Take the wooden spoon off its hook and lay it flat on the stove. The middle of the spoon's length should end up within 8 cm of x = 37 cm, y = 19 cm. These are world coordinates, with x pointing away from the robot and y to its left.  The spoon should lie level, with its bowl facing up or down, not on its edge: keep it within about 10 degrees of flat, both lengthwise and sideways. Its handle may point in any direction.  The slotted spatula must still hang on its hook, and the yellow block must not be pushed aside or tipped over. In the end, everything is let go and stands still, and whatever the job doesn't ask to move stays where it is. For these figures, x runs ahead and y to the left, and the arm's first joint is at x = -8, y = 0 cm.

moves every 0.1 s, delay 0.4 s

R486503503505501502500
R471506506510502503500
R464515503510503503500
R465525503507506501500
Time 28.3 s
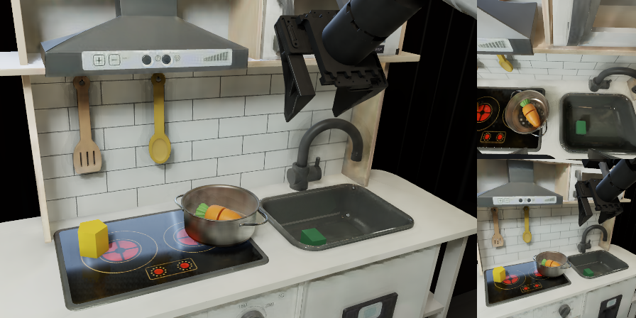C522 R525546397466567566590502544074

R468528507508508501500
R472527508508509501500
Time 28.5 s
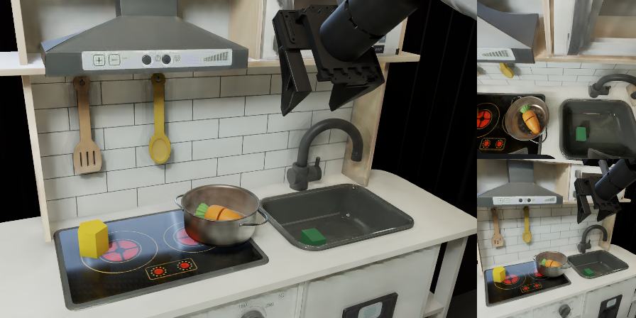C522 R521543400463558573589501545074

R474527507509509501500
R474525509511509501500
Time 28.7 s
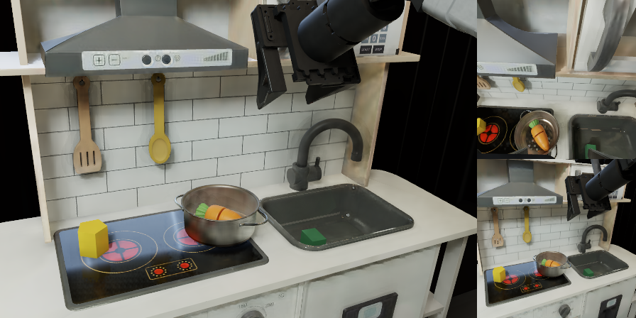C522 R512544400460551577589500546074

R480524507509508500500
R480527508510509499500
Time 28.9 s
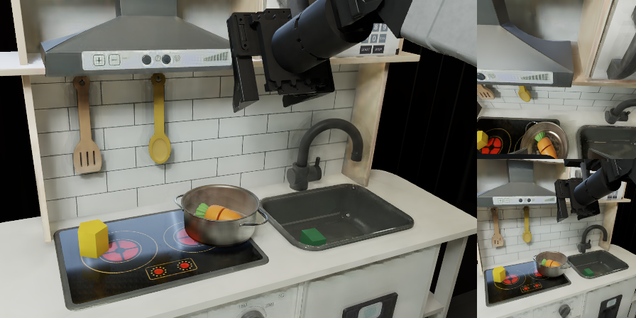C522 R505546402460544581590500544074

R475530512512509499500
R481533509507507496500
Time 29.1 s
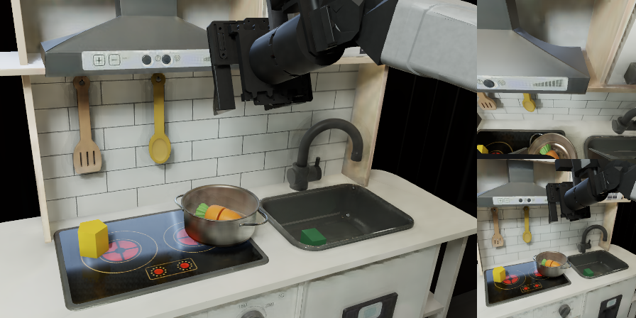C522 R499546404461534585591500542074

R481544512507507493500
R478543517511508495500
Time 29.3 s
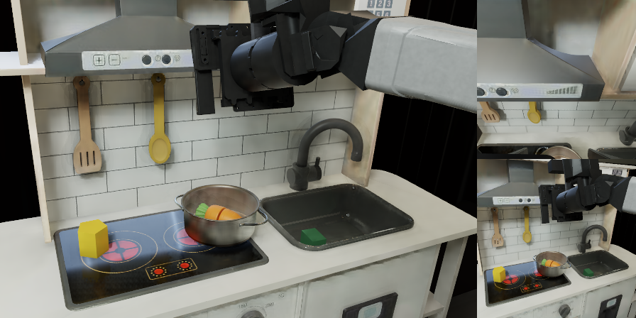C522 R495546405461527588592500540074

R473544518514508495500
R474551518513508492500
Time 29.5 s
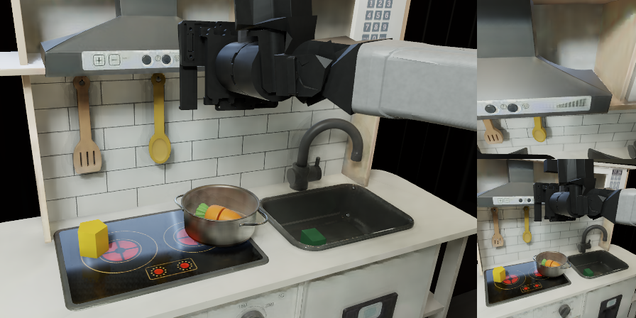C522 R490544406463515592593503537074

R478552519512509491500
R482550518512509490500
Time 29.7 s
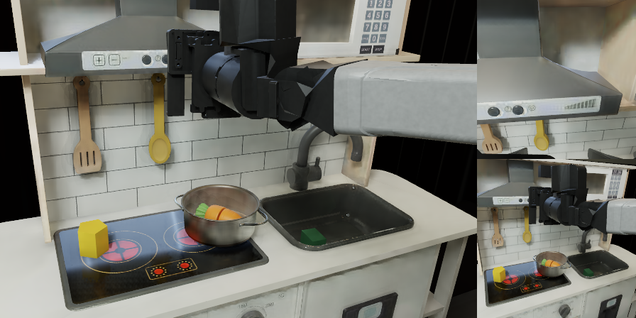C522 R485543410466501594594505534074

R488546513506507489500
R491544512505506488500
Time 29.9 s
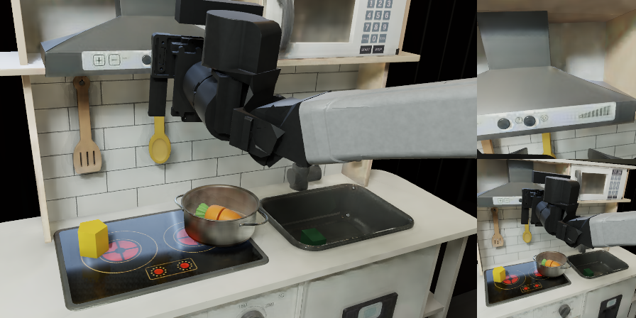C522 R480545413469487594595506531074

R491537511507506491500
R490536512507505492500
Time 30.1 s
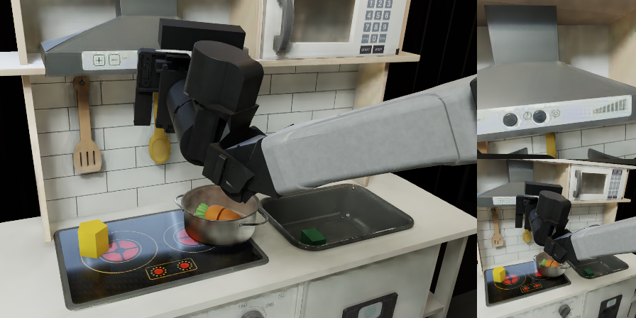C522 R477546416475476594596507528074

R490539511502504490500
R492532510502504491500
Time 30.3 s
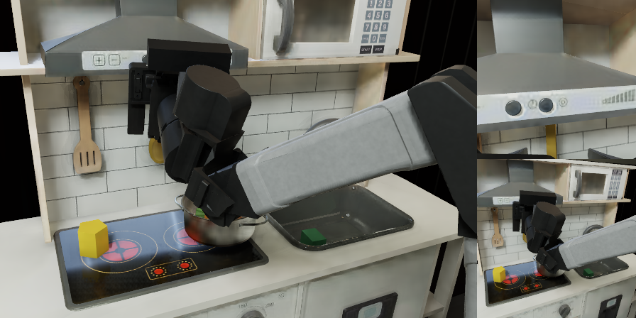C522 R476549418477473593597505525074

R494521510504503495500
R494518511506503496500
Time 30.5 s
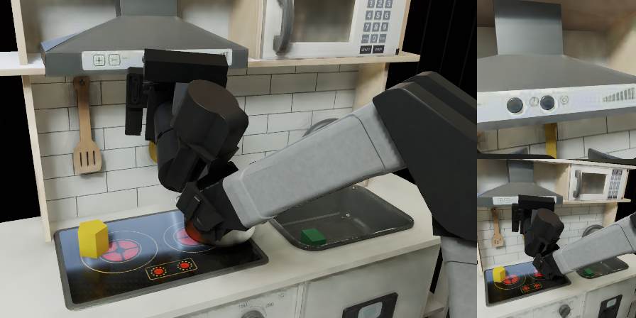C522 R475549419480465592597505523074

R492520512506503496500
R491521512505502495500
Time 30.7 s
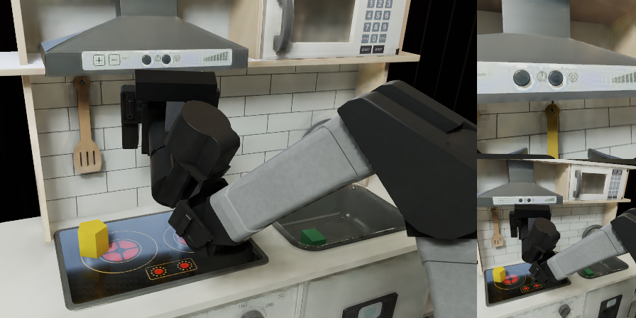C522 R474554420481463591598501521074

R492521512503502493500
R494518509502501493500
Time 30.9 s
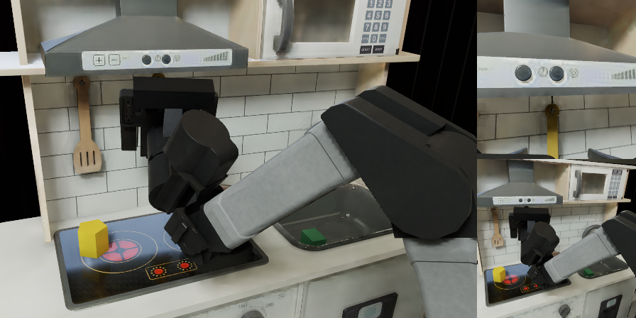C522 R474553421483458589598503520074

R495515506501500494500
R495515505500500495500
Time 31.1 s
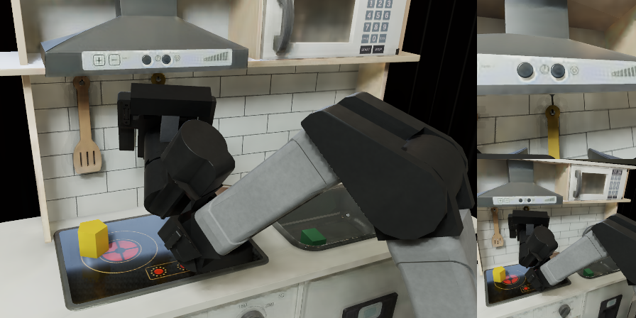C522 R473554422485455588598504519074

R495515505499500495500
R495516505499500495500
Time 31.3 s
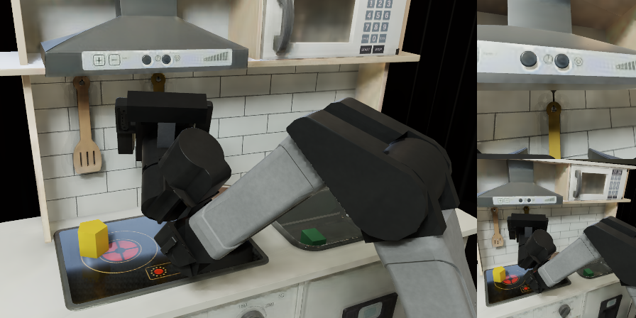C522 R473555423485453587598502518074

R496515505499500495500
R497510503499500497500
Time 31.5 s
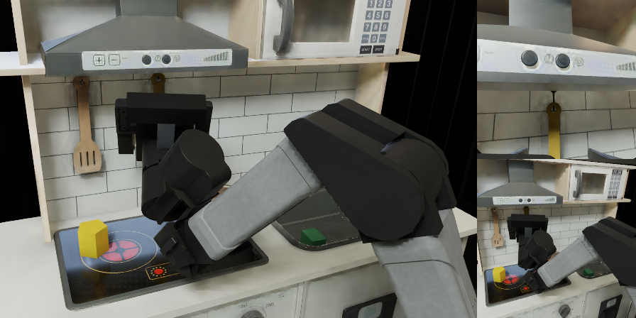C522 R473554423485453587598502518074

R499504501
hold
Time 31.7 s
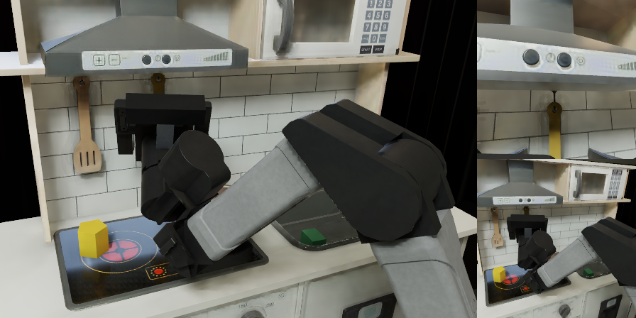C522 R472556424484453587598500518074

hold
hold
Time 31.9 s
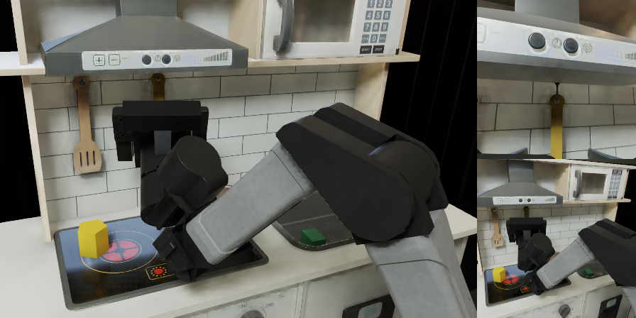C522 R472558424483454587598498518074

R499499504500500500460
R498498508500500500460
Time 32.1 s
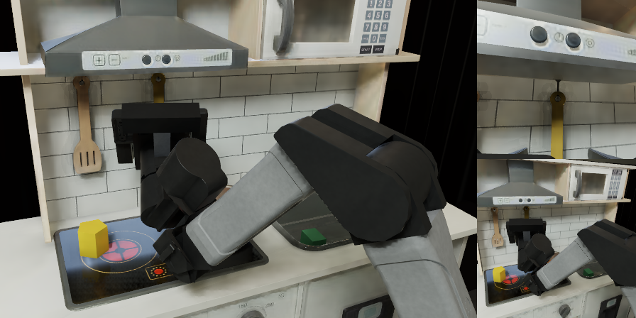C522 R471559424483454587598498518074

R498497510500500500472
R499499509500500500493
R498500508499500501508
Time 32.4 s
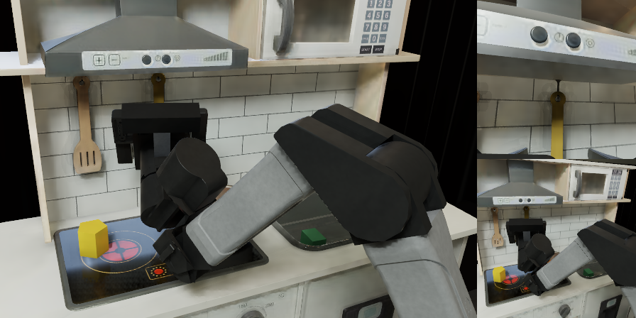C522 R471558425483454587598498518059

R497501508
R497500507
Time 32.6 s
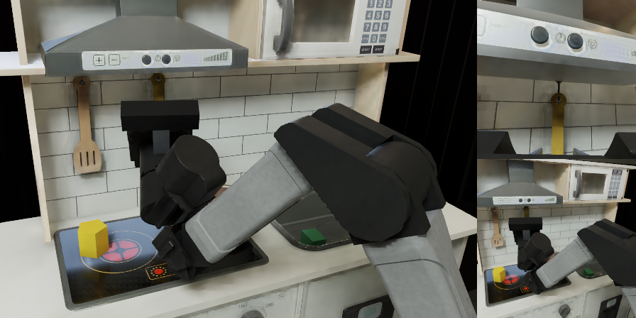C522 R471558426483454587598497518022

R498500506
R498501505
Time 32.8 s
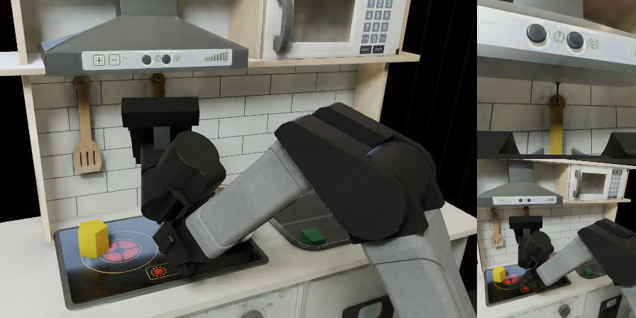C522 R471557427483454587598497517032

R498502504
R498502503
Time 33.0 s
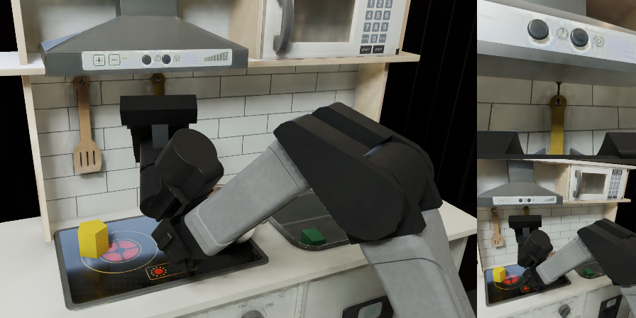C522 R471557429483454587598496517030

R498502502
R498502501
